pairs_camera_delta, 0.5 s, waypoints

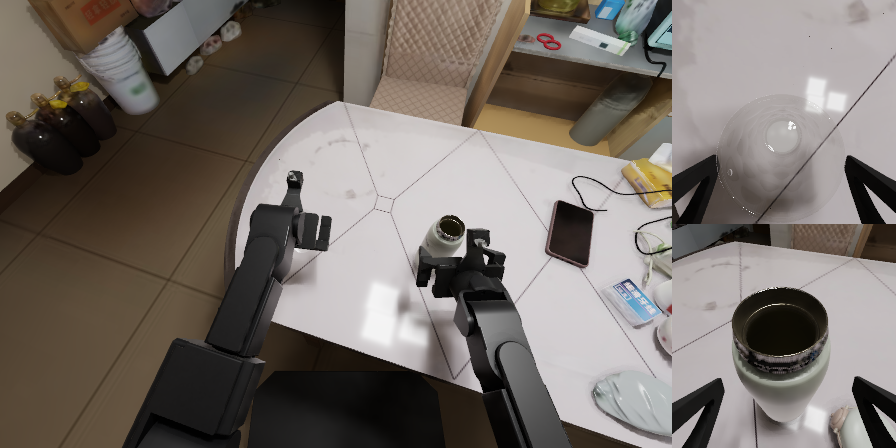R 215 52 573, -2 -52 86, 100 -4 0, 99. L -80 17 632, 7 10 99, 99 11 -8, 99. Base. Camera 633, -1 -51 -86

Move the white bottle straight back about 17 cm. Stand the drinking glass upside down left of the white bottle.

R: position x=+1 y=-6 z=+12 rotation rx=+0.0 ry=+0.1 rz=-0.1 | L: position x=+0 y=-6 z=+8 rotation rx=+0.1 ry=-0.3 rz=+0.7 | base forward=+0 left=+0 turn_left=+0.0
